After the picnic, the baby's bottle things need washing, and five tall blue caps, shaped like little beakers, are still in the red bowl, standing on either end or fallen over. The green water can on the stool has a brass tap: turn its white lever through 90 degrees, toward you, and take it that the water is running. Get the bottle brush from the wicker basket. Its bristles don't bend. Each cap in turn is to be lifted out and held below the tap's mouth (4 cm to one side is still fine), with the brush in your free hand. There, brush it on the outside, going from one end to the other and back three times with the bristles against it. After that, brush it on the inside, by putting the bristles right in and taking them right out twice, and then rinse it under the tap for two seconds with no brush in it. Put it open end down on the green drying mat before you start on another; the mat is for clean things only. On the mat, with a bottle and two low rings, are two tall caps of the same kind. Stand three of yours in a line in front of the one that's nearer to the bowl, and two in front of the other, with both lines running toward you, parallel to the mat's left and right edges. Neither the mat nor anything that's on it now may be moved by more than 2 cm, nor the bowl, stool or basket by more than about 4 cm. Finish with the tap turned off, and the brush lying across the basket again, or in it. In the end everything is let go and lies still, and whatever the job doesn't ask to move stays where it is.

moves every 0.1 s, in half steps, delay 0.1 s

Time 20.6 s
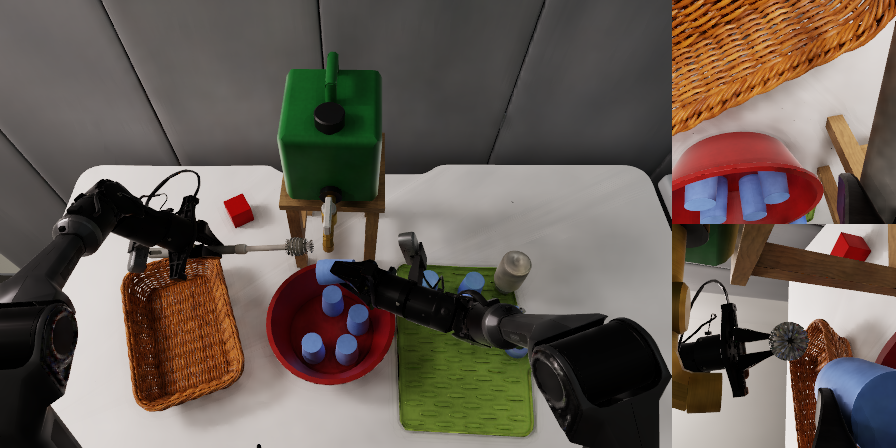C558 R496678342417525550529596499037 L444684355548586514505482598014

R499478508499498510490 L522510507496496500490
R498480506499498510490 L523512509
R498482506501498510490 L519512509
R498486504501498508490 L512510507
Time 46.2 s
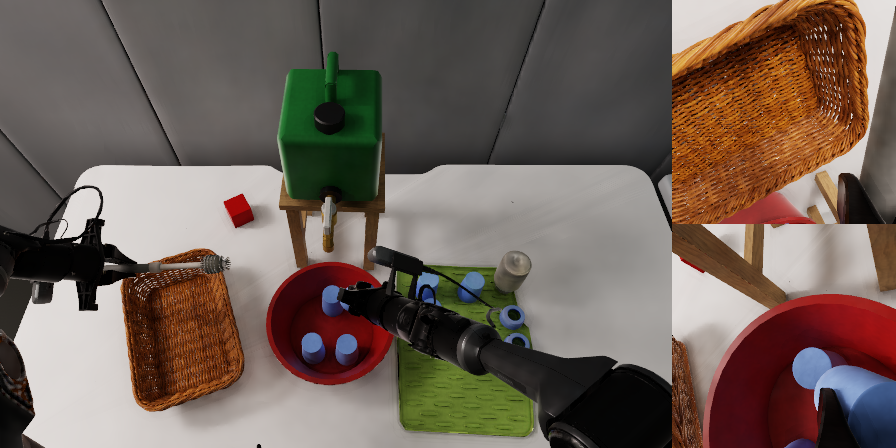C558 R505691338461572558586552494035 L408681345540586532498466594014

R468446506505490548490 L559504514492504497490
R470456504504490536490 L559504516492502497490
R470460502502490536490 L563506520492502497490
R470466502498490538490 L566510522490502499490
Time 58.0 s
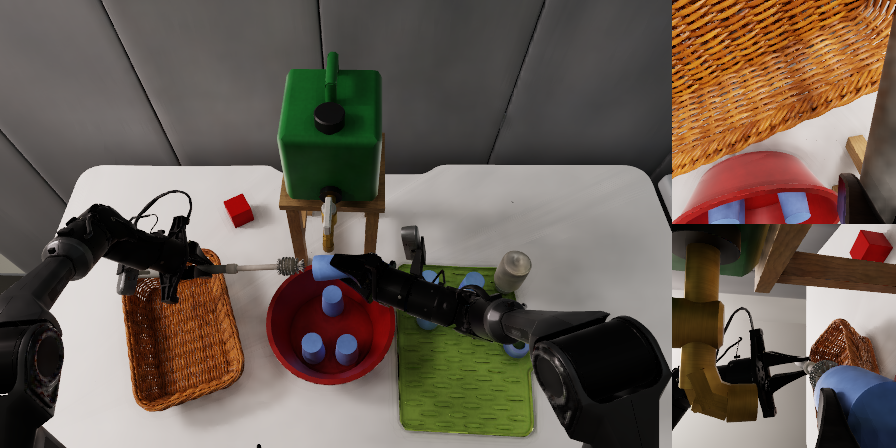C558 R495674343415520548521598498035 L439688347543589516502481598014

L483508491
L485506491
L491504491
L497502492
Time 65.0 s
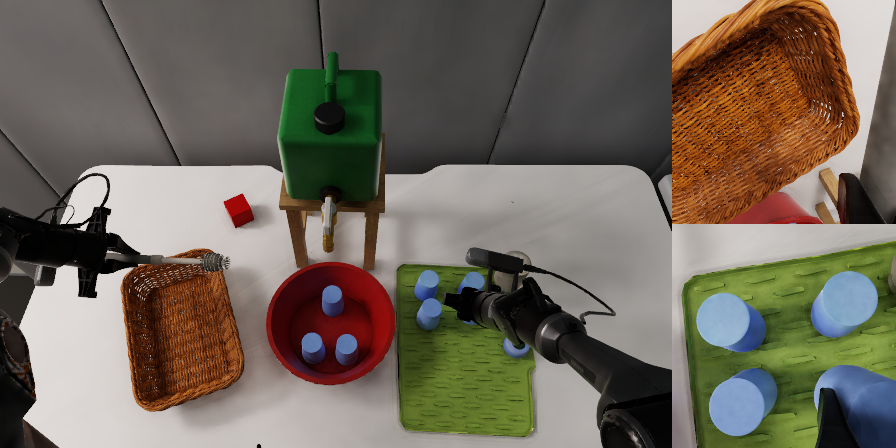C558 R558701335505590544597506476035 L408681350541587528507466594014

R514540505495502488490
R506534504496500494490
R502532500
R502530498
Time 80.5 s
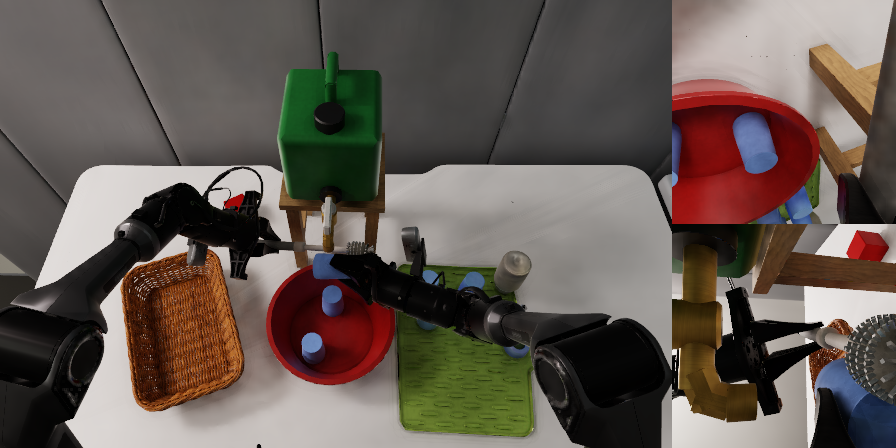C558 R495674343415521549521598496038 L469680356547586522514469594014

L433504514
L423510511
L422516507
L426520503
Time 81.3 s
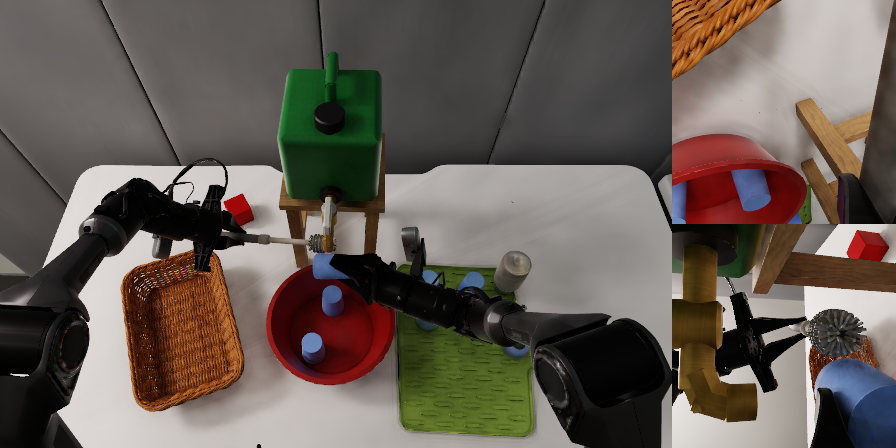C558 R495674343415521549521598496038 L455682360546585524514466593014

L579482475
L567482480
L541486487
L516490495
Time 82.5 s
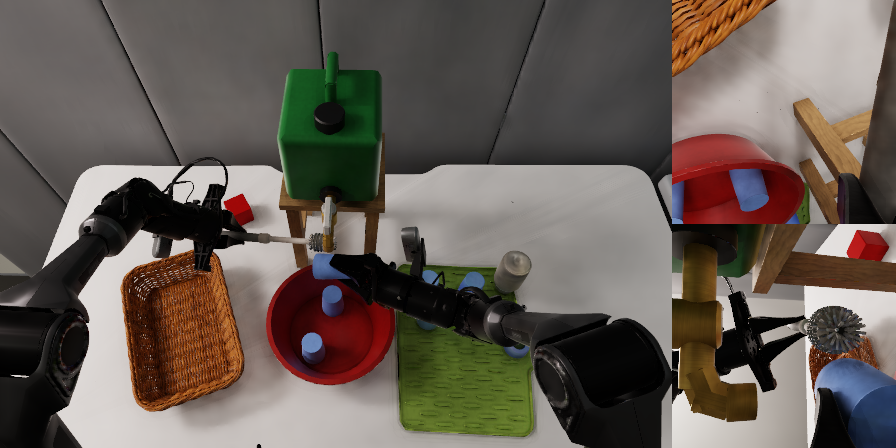C558 R495674343415521549521598496038 L452682361545585526513465593014

L451524479496494494490
L449532461496496496490
L463530448
L477520447
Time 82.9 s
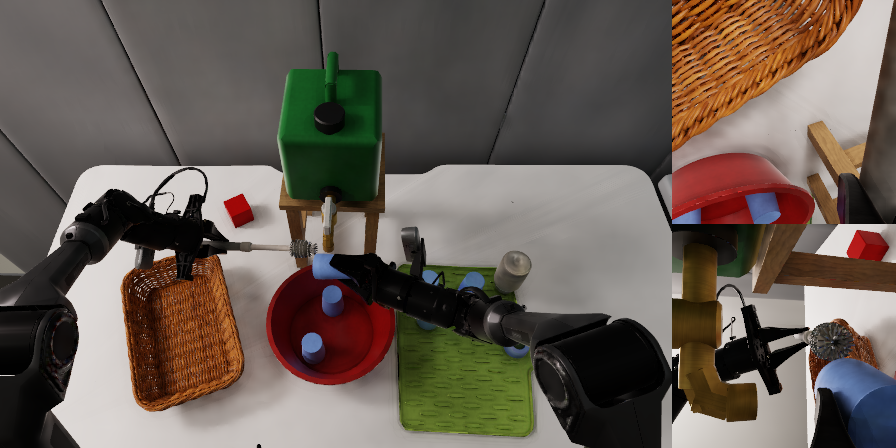C558 R495674343415521549521598496038 L444686358546585525510468594014

L520500463
L554486474
L563480484
L571480483
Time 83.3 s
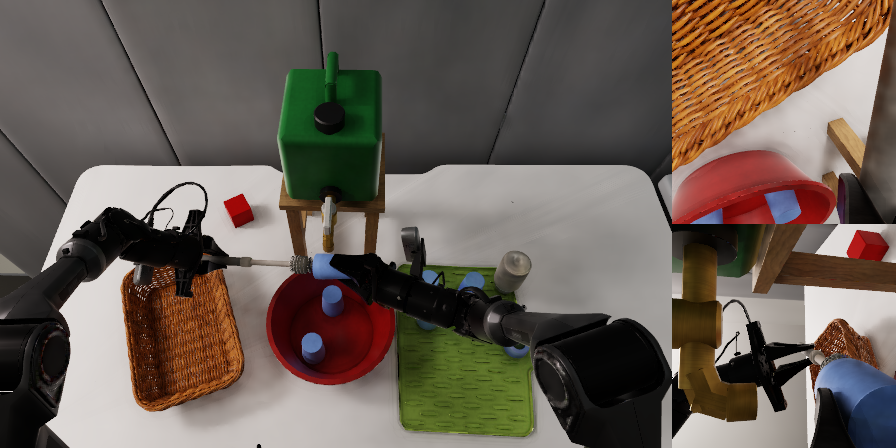C558 R495674343415521549521598496038 L447687352546585525510467594014

L573482481
L563484482
L537490488
L512494493
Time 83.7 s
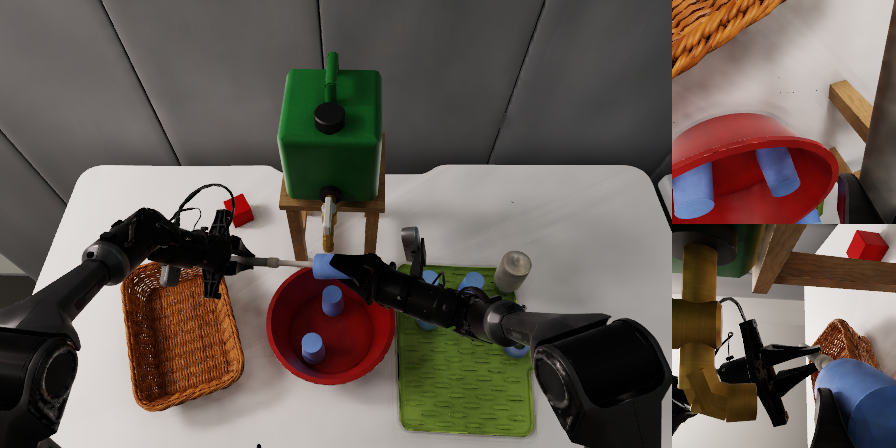C558 R495674343415521549522598496038 L458685350547585525510467594014

L470504502
L440510508
L430512509
L424518507
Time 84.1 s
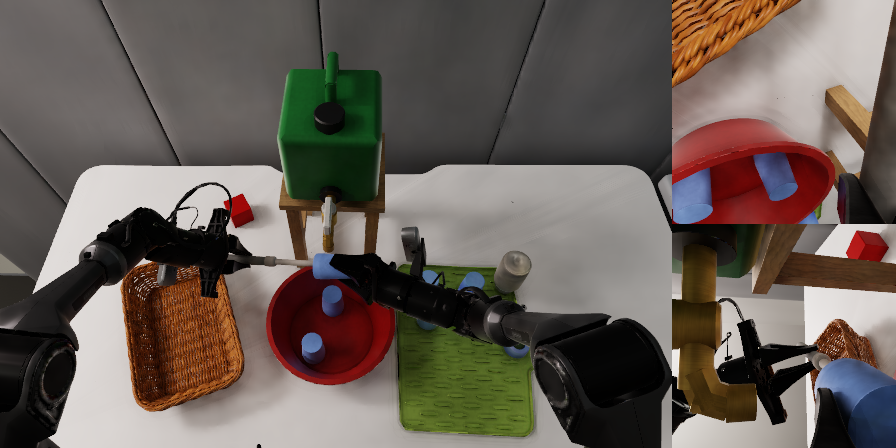C558 R495674343416521549522598496038 L455684351546585527510465593014

L422522503494500496490
L428522503494502496490
L486506495496502496490
L541492487
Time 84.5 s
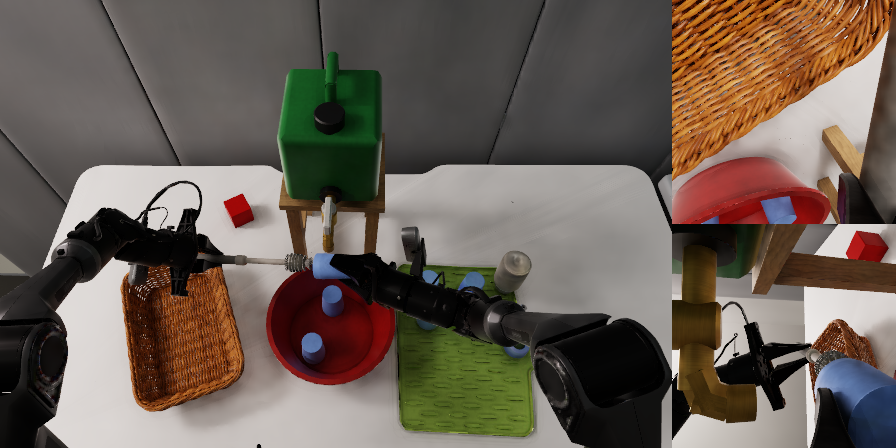C558 R495674343416521549522598496038 L442688353545585527509466594014

L569486483
L579480481
L577480481
L567482482
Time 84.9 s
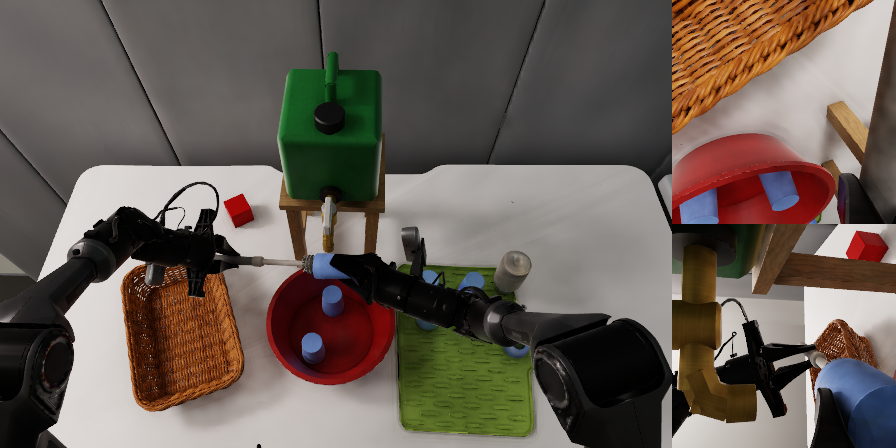C558 R495674343416521549522598496038 L451686352547585525510467594014

L539490485
L515494491
L472504500
L440510506
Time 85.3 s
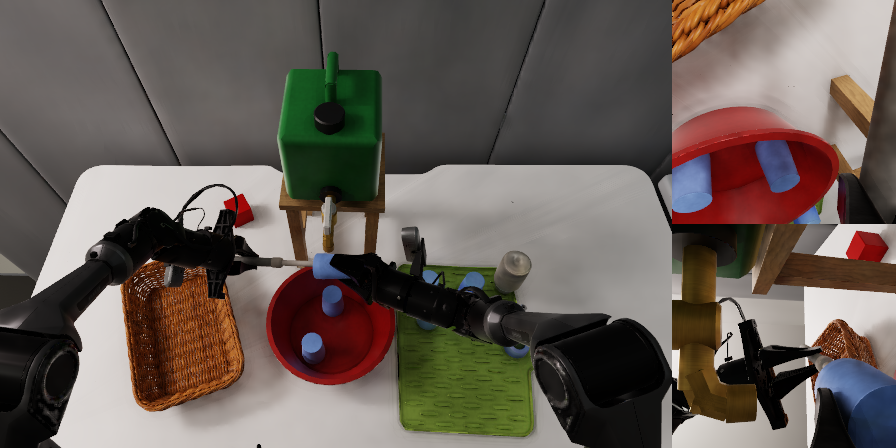C558 R495674343416521549522598496038 L459684350547585525509467594014

L432512506
L432516504
L442518500
L450518497496502496490
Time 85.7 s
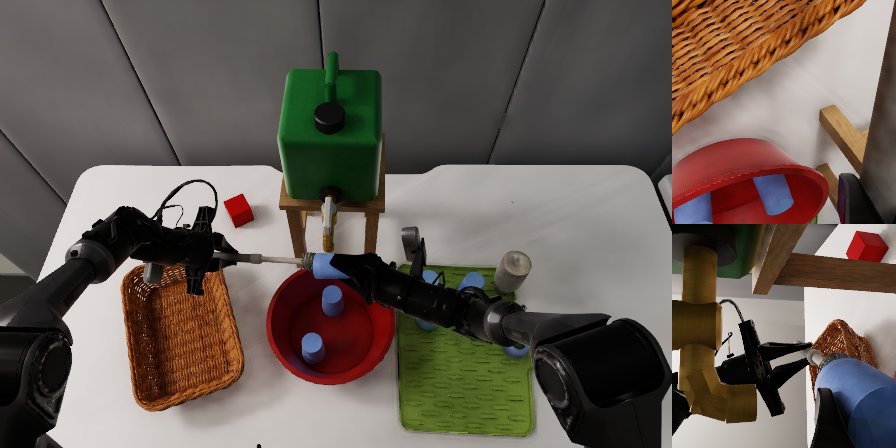C558 R495674343416521549522598496038 L449685353545585528509465593014

L458514499496502496490
L468510498
L482506497
L486504497
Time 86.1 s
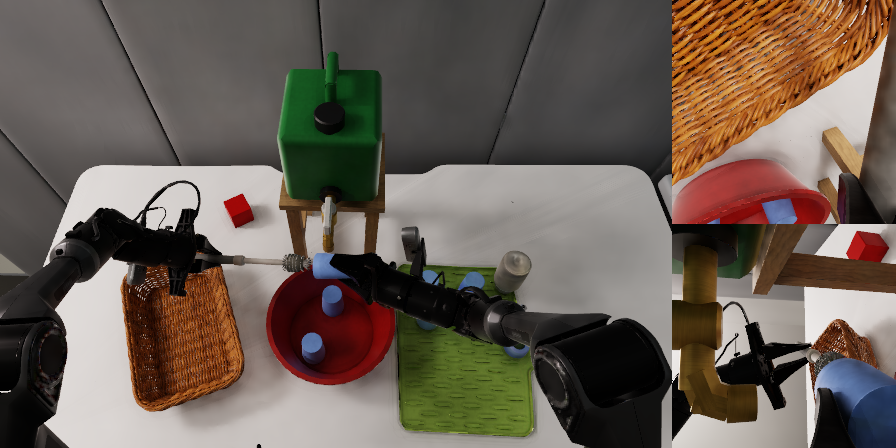C558 R495674343416521549521598496038 L442688353545585527509466594014

L488502497
L486502499
L484504499
L484504499
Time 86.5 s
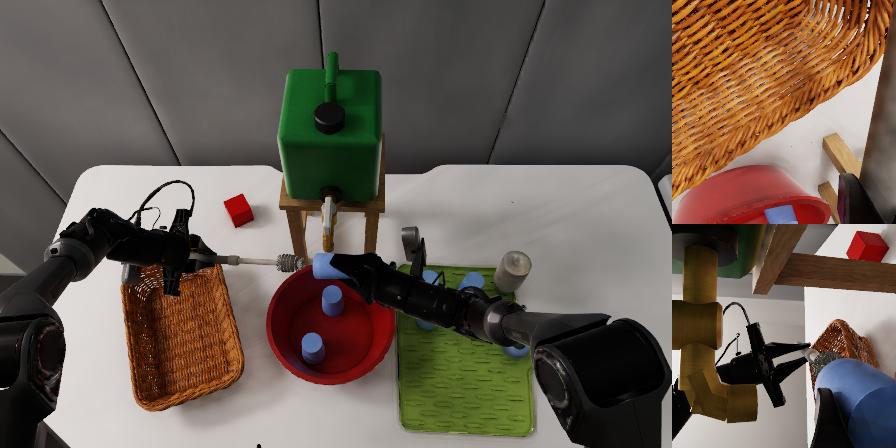C558 R495674343416521549521598496038 L439688354545585527509466594014

L486504497
L492502497
L498500496
L500498496
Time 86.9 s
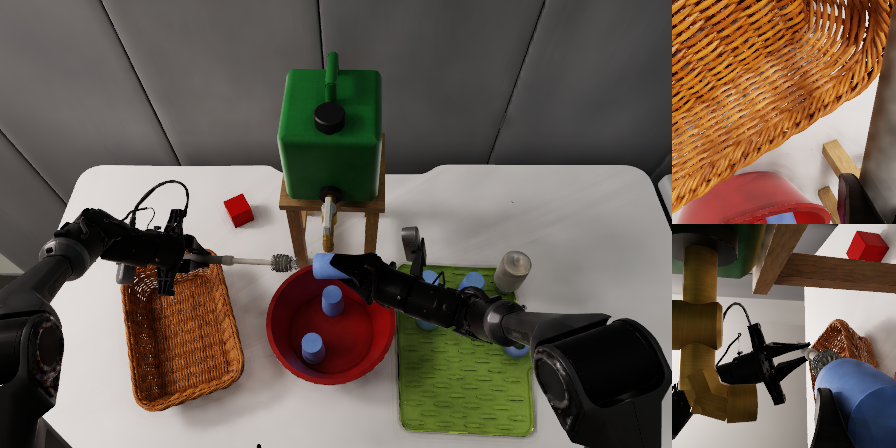C558 R495674343416521549521598496038 L437689354545585527509466594014

L502498496
L502500496
L502500496
L502500496
hold
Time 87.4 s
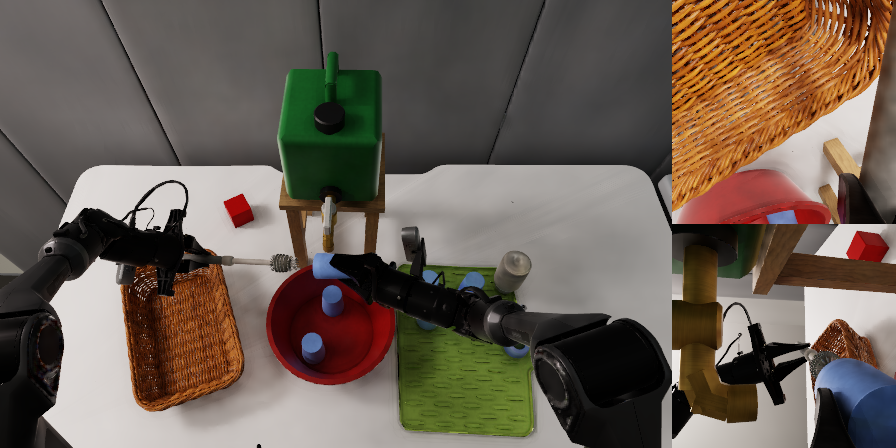C558 R495674343416521549521598496038 L437689354546585526509466594014

hold
hold
hold
L470492496500500502490
L441484492500498506490
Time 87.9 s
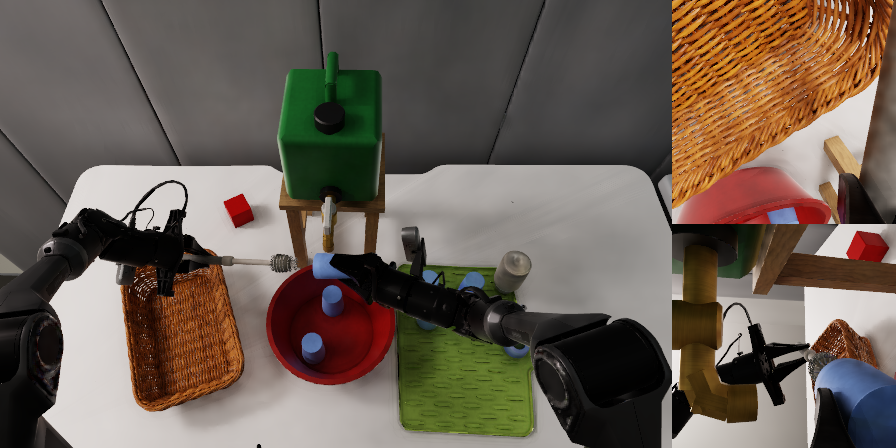C558 R495674343416521549521598496038 L437689353547585526509467594014

L431480490500498506490
L423474489503498508490
L419470489503498510490
L425470489503500510490
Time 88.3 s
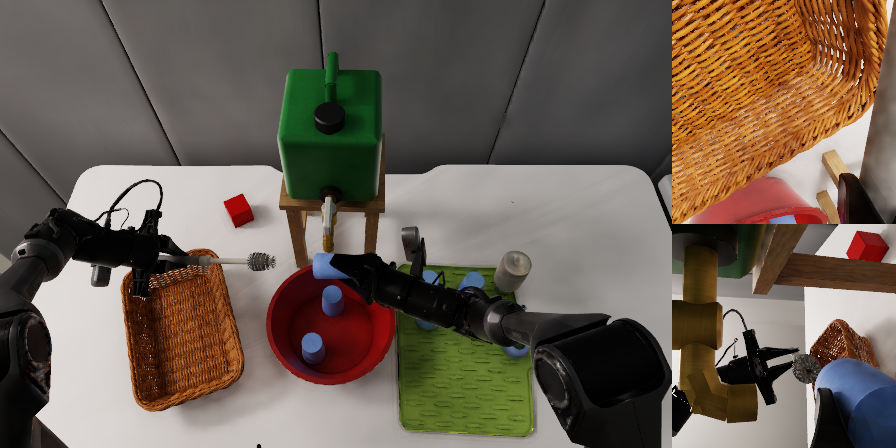C558 R495674343416521549521598496038 L427687353545585526507468594014

L423470489503500510490
L421470487503500510490
L425472487503500510490
L451480489503500508490
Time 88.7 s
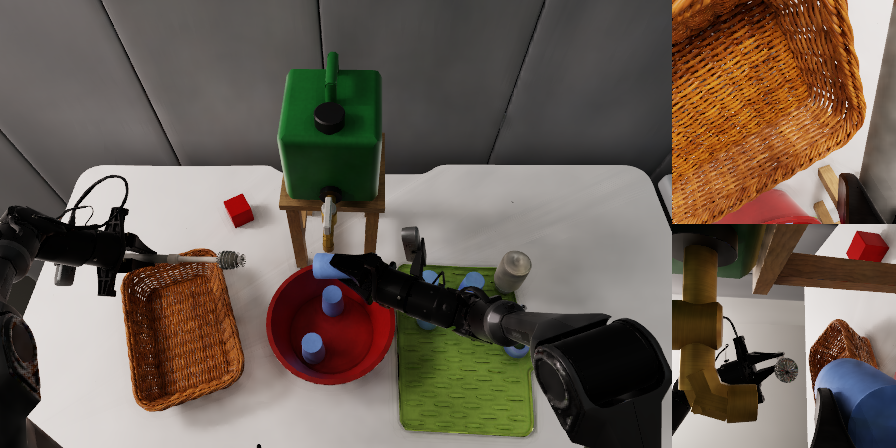C558 R495674343416521549521598496038 L415683351542586527506467594014

L478488493
L494492496
L498492498
L498492498
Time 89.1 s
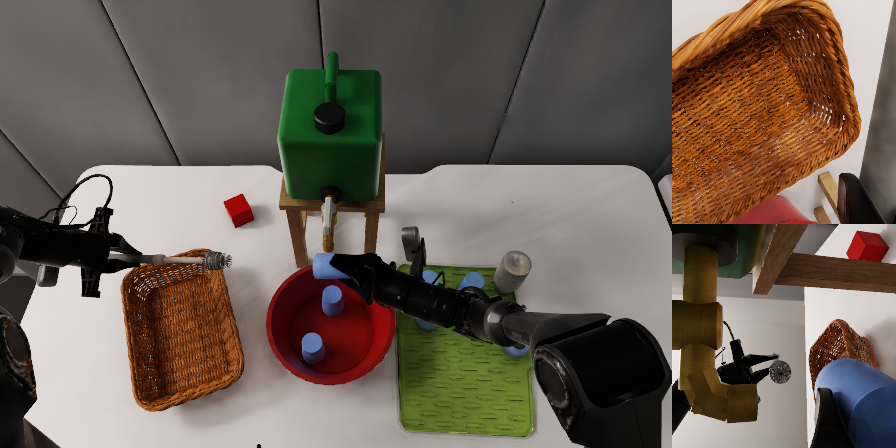C558 R495674343416521549521598496038 L409682351541587528506467594014

L498492498
R520502501503504488490 L498494498
R540504501508508473490 L498496498
R559508518514516465490
R566514532515522461490
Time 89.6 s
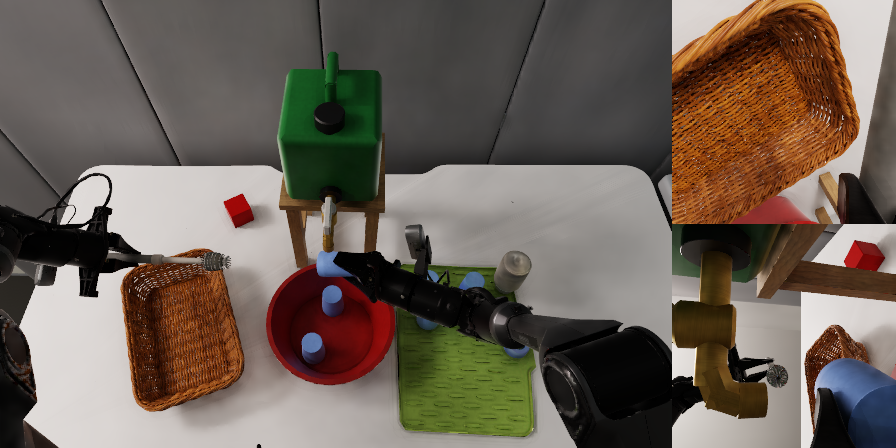C558 R498673343418524552527596499038 L408681350539587528507466594014

R573514539517528461490
R577512543517530461490
R583510541515532461490
R585510539512530461490
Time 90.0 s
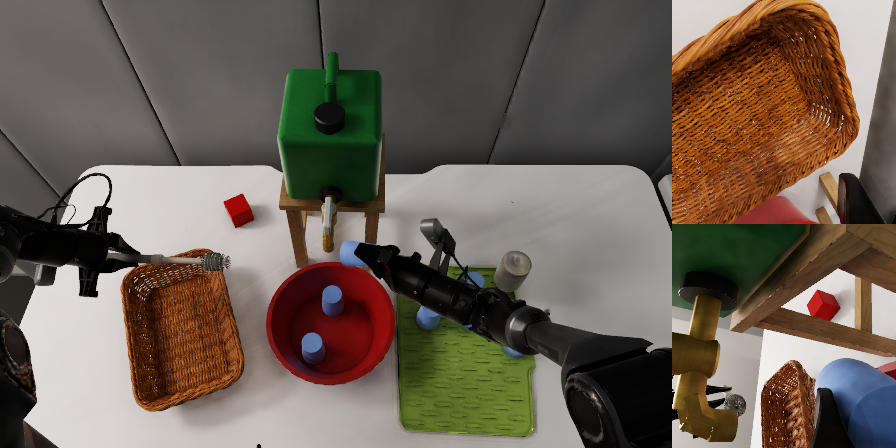C558 R508673349431533565547588505038 L408681350539587528507466594014

R588510530509530459490
R592512526507530457490
R593516516503528456490
R595516510499526456490
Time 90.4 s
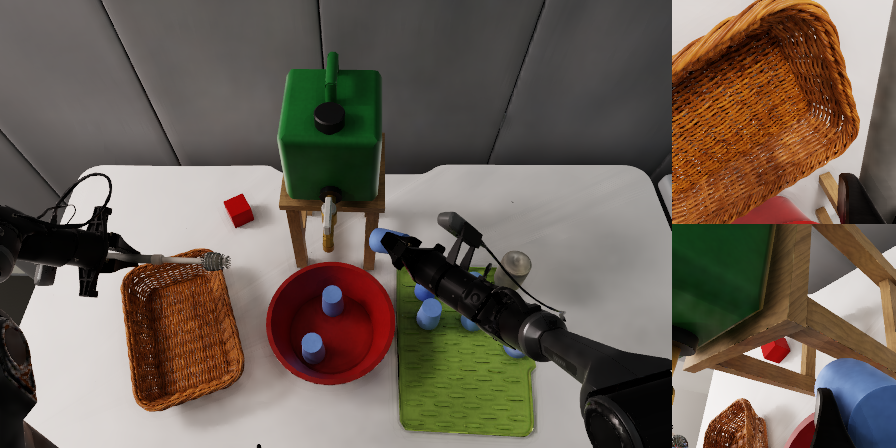C558 R519673353447539575563577504038 L408681350539587528507466594014

R592520500493524454490
R592524492489522455490
R585530476483518455490
R578534465477514455490
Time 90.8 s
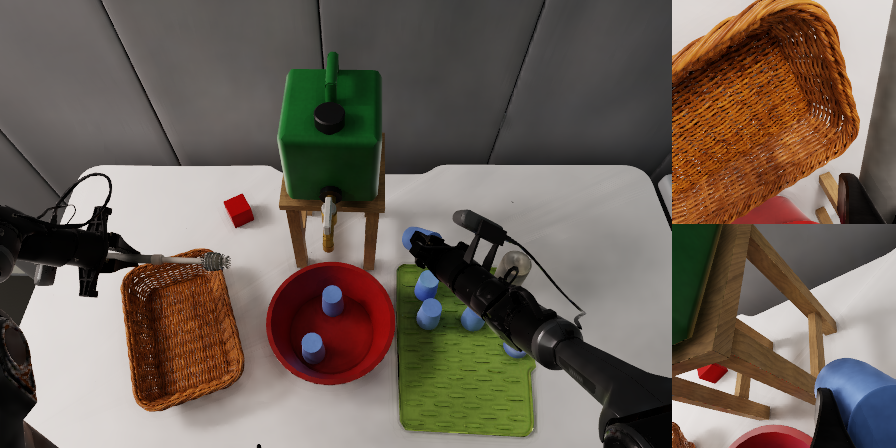C558 R534675354470551580582557495038 L408681350539587528507466594014

R561542450469506460490
R546548441465500462490
R524546436464492472490
R507536447471490484490
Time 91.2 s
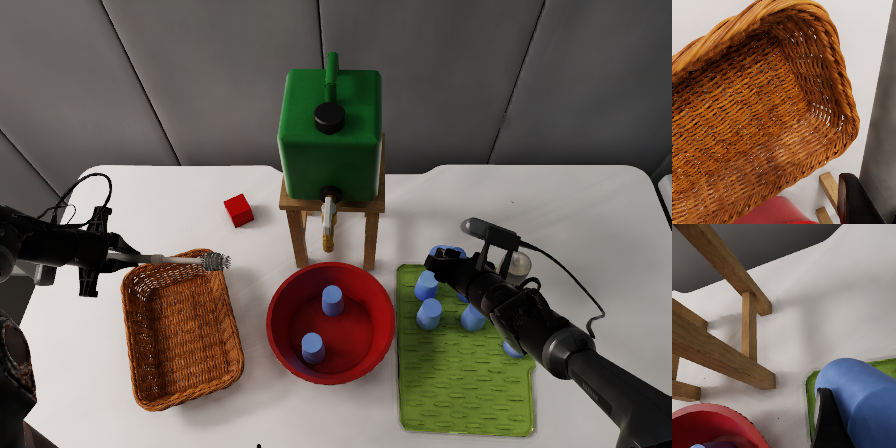C558 R544680347485566573592536486038 L408681350539587528507466594014

R488536441469484492490
R468534434466478502490
R453536425462474508490
R458528443471480510490
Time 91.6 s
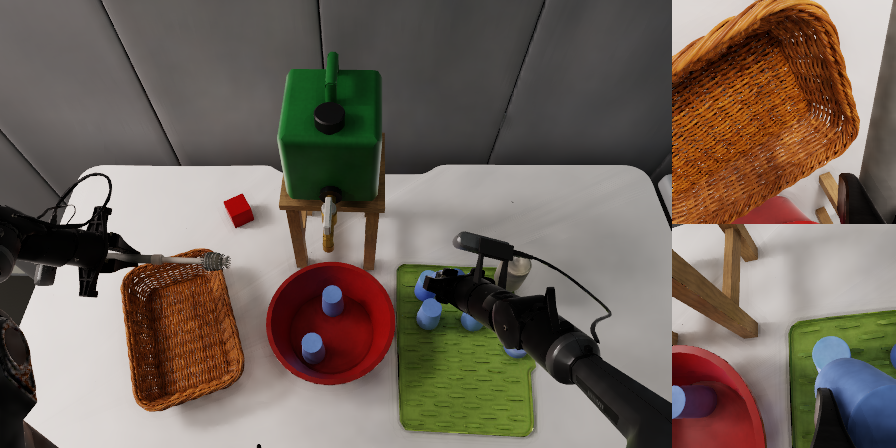C558 R542685338482578560595529490038 L408681350539587528507466594014

R452520445473480516490
R446518441473478518490
R457514453479482513490
R447502455483480519490
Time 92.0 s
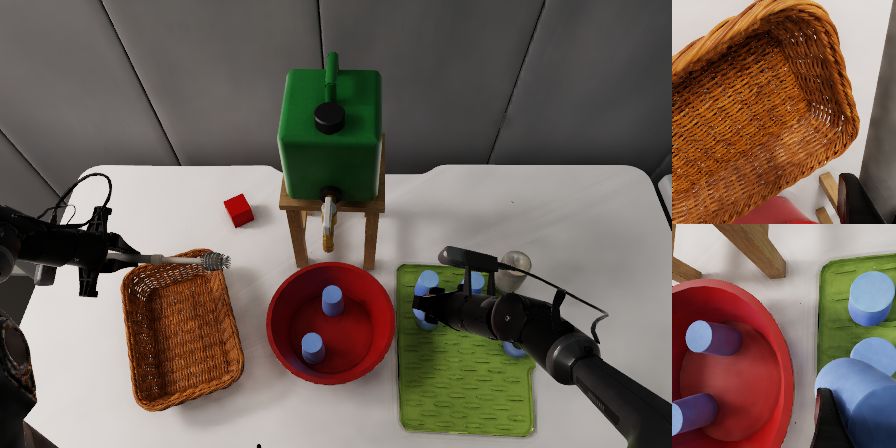C558 R535688330470583546593536496038 L408681350539587528507466594014

R435492454486474525490
R443492462487478523490
R470502470492484505490
R499514480495488486490
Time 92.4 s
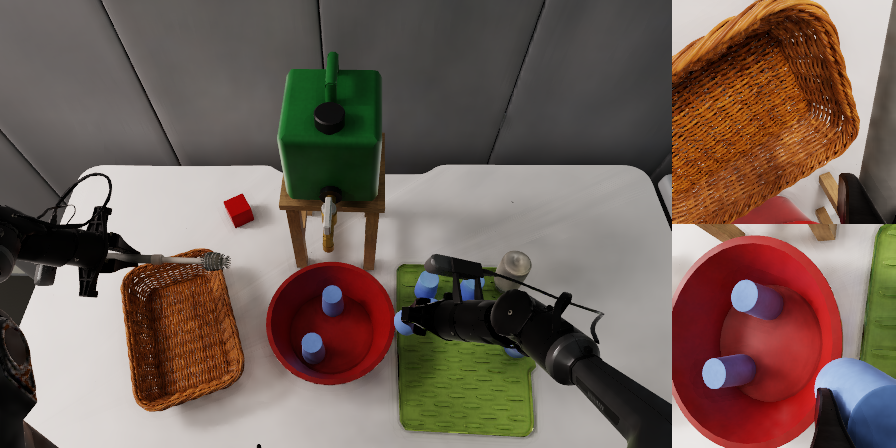C558 R527687324457582538589545504038 L408681350539587528507466594014

R517528489498488472490
R530536496500490464490
R532542502499492460490
R534548502499494460490
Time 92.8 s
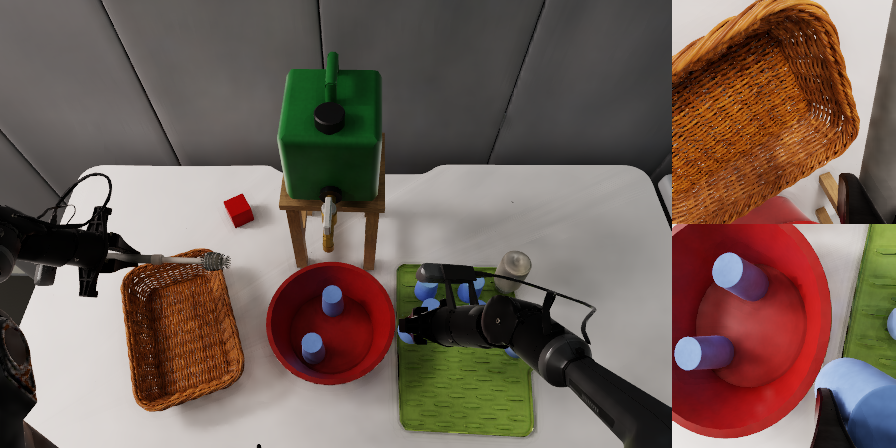C558 R529690322467588535594531512038 L408681350539587528507466594014

R534554502497496460490
R532558502497496460490
R528562500496496466490
R522560503498498474490
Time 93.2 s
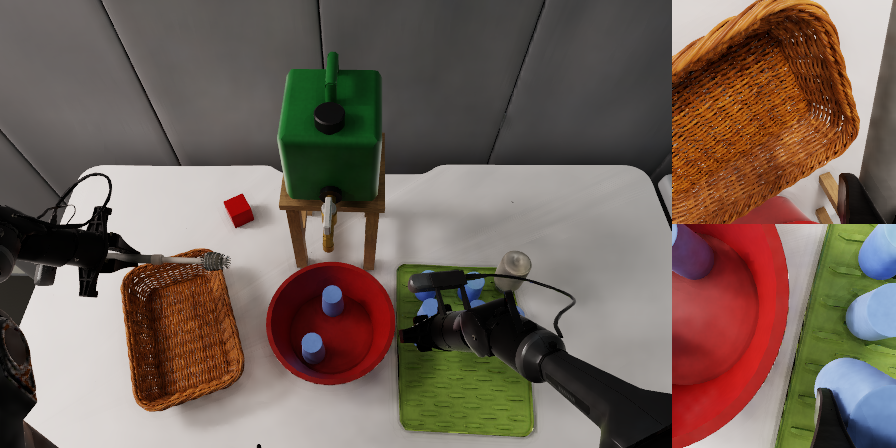C558 R535698322485593534598510515038 L408681350539587528507466594014

R516554501499498482490
R512540497497500488490
R508536493495502492490
R505536492496502496490
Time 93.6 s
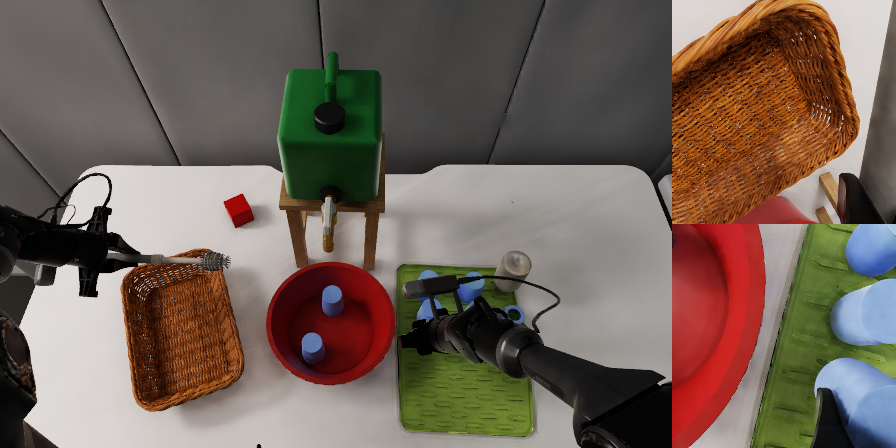C558 R537705324493593535598500517038 L408681350539587528507466594014

R505536492
R505534492
R505532492496502496490
R505532490494502496490
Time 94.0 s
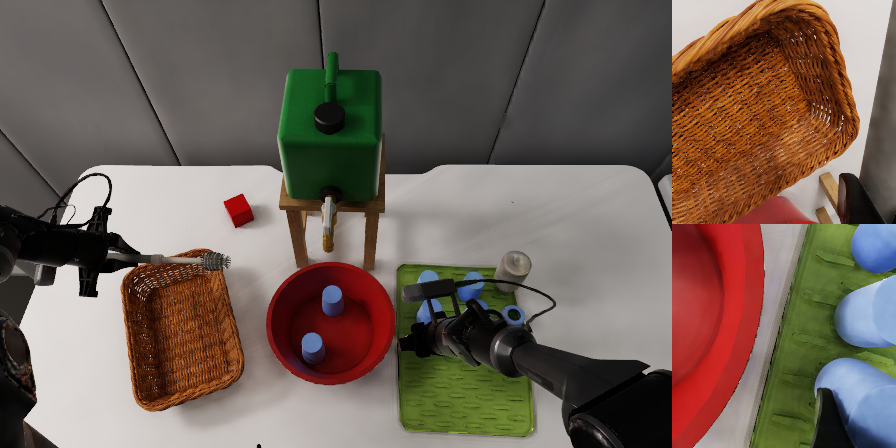C558 R537708324494593535598500518038 L408681350539587528507466594014

R507532490494502496490
R505528490494502496490
R505522490
R507516490
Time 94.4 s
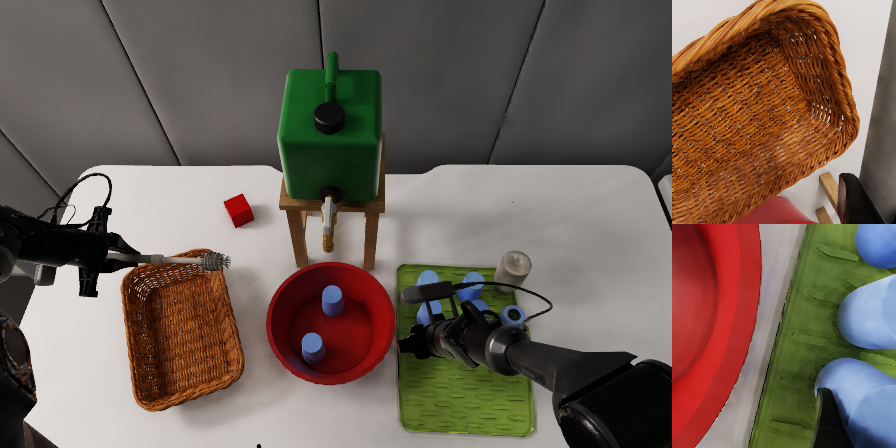C558 R537711324494594535598499518038 L408681350539587528507466594014

R507514490
R505514490
R505514490
R505512492
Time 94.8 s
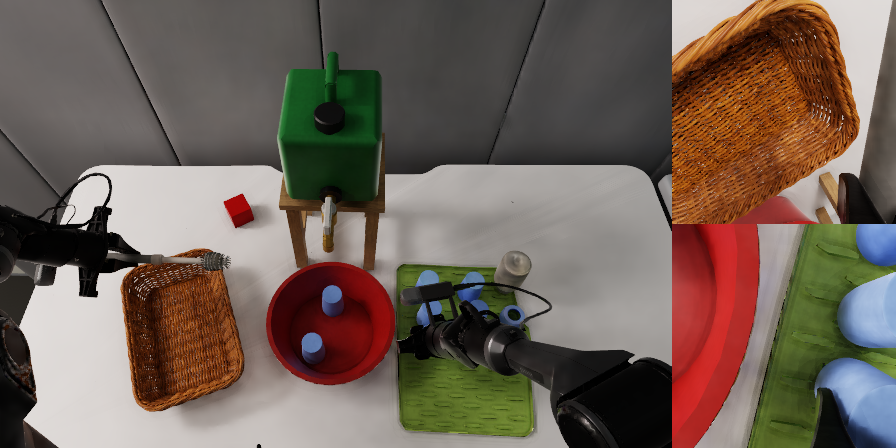C558 R537711324495594534598499517038 L408681350539587528507466594014

R504508494
R504504496
hold
hold
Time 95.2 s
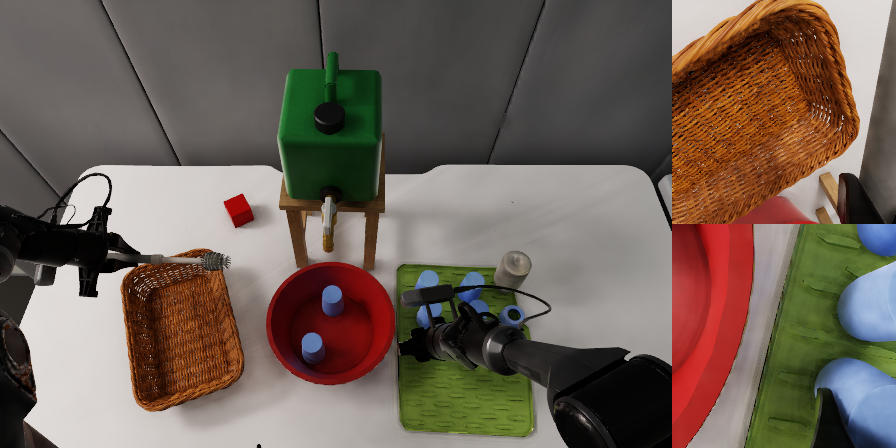C558 R537712323496594533599499517038 L408681350539587528507466594014

hold
hold
R500500500500500500519
R500500500500500500519
R500500500500500500516
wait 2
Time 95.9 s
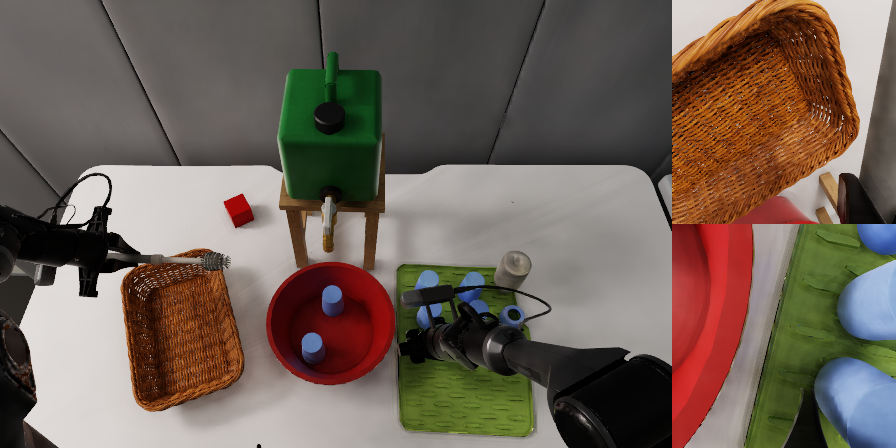C558 R537713323496594533599499517055 L408681350539587528507466594014

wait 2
R499462492500514500500
R499422486500530500500
R471418486500536502500
R441430492502538504500
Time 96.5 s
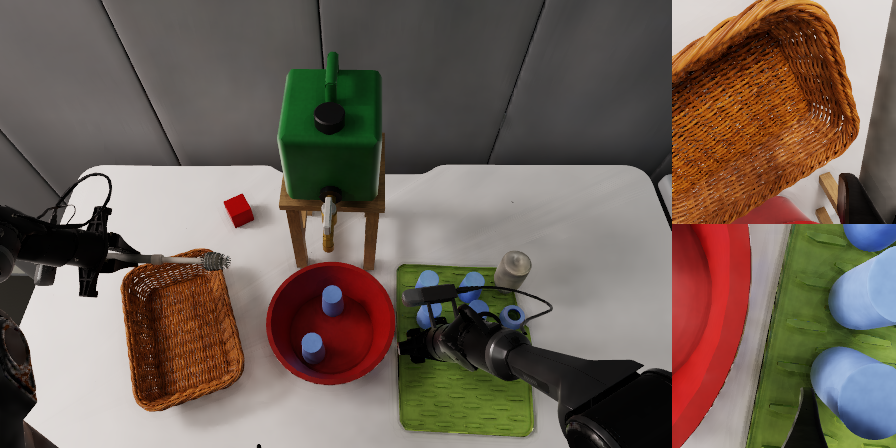C558 R537707321500595533599497510055 L408681350539587528507466594014

R429452495502532506500
R422464499502526504500
R420476501502522502500
R414486502502520502500
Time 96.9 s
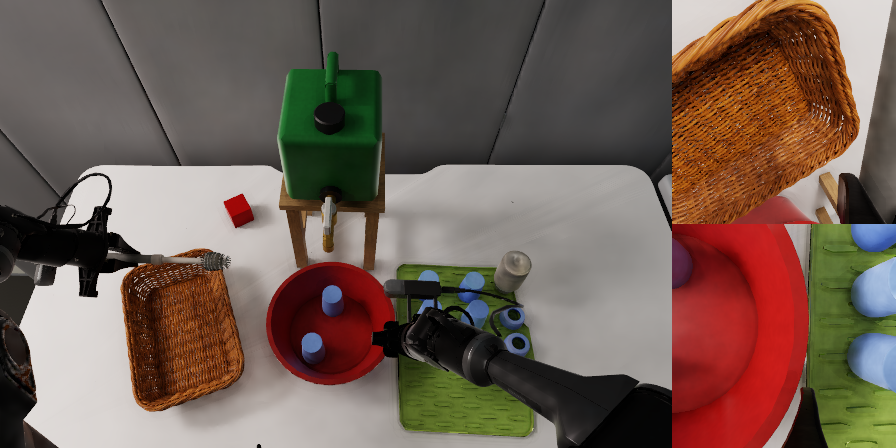C558 R526700319503594533600499493055 L408681350539587528507466594014

R438492500502516502500
R438492500500516500500
R430490501500516500500
R422490501500518500500
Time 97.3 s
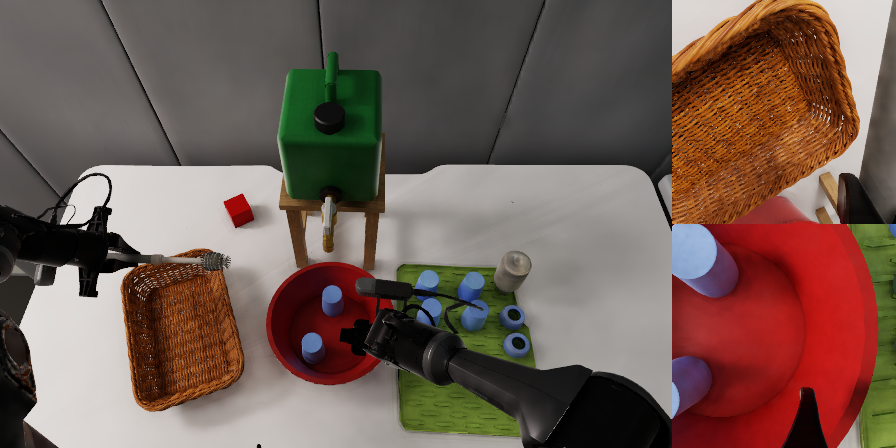C558 R514699319506594533599499484055 L408681350539587528507466594014

R416488497500518502500
R416490497500520502500
R432492496500516502500
R435492494500516502500
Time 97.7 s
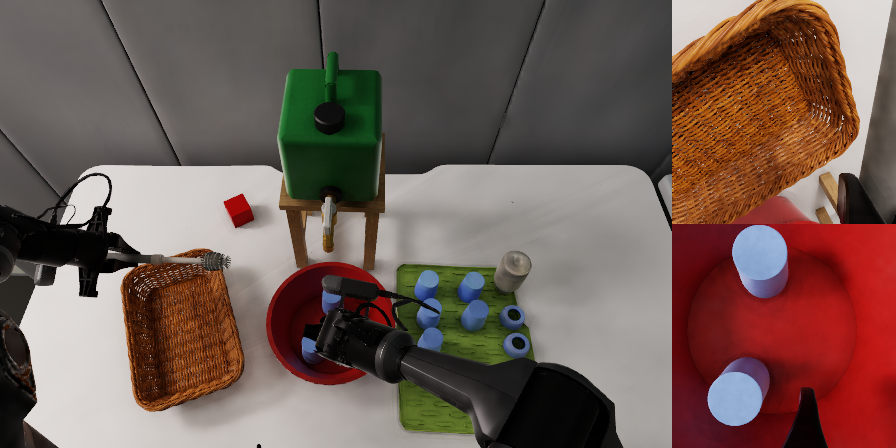C558 R501698319509594533597499476055 L408681350539587528507466594014

R441492494498516502500
R444492496498516502500
R458494495498512502500
R466494494498510502500
